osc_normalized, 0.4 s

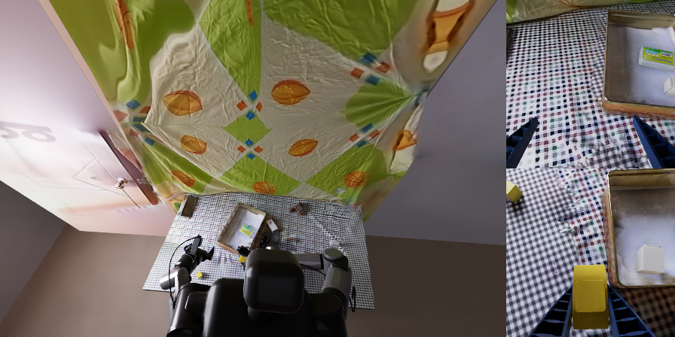R 281 81 91, 21 53 -82, 93 -37 0, 31. L 337 312 125, 78 -21 -59, -24 -97 2, 101. Camera -62 17 1338, 63 4 -78, 7 -100 1

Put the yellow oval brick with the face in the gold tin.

[0.343, 0.133, 0.022, 0.003, -0.003, -0.106, 0.67, 0.000, 0.000, 0.000, 0.000, 0.000, 0.000, -1.00]
